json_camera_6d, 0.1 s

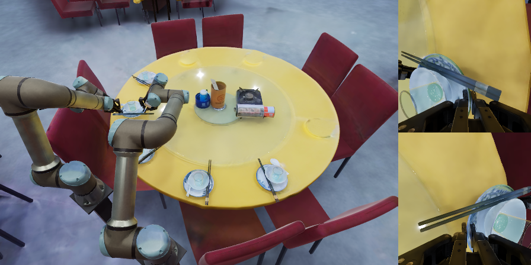R -357 -148 1514, -48 50 72, -86 -43 -28, 8. L -514 -137 1505, 49 46 74, -82 52 23, 7. Camera 1127, -1 -65 -76
{"right": {"position": [-0.357, -0.148, 1.514], "rotation": [-0.173, 0.753, -0.635, -0.859, -0.431, -0.277], "gripper": 0.008}, "left": {"position": [-0.514, -0.137, 1.505], "rotation": [0.275, 0.725, -0.632, -0.824, 0.516, 0.233], "gripper": 0.007}}

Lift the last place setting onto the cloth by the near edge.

{"right": {"position": [-0.373, -0.152, 1.522], "rotation": [-0.171, 0.750, -0.639, -0.857, -0.433, -0.279], "gripper": 0.000}, "left": {"position": [-0.529, -0.142, 1.513], "rotation": [0.280, 0.723, -0.631, -0.823, 0.520, 0.230], "gripper": 0.000}}
